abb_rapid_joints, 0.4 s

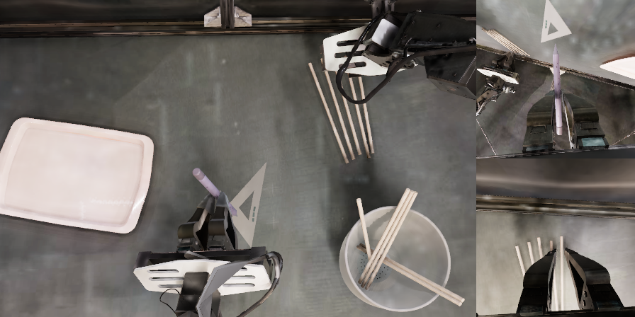R joints -46 18 23 -23 32 57, 354 -200 19, 37 5 -93, 9 -100 -1, 9. L joints -9 28 11 66 73 33, 120 13 107, 86 -14 -49, -2 95 -31, 8. Camera -7 -13 703, 29 0 -96, -1 -100 0
T_ROB_R: MoveAbsJ [-46.4,18.4,22.8,-23.5,31.8,57.0], vmax, fine, tool0;
T_ROB_R: g_MoveTo 9.4;
T_ROB_L: MoveAbsJ [-9.3,28.2,10.6,65.9,72.9,33.5], vmax, fine, tool0;
T_ROB_L: g_MoveTo 8.4;

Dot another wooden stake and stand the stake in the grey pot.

T_ROB_R: MoveAbsJ [-46.6,19.1,23.2,-23.4,31.8,57.5], vmax, fine, tool0;
T_ROB_R: g_MoveTo 9.6;
T_ROB_L: g_MoveTo 0.0;
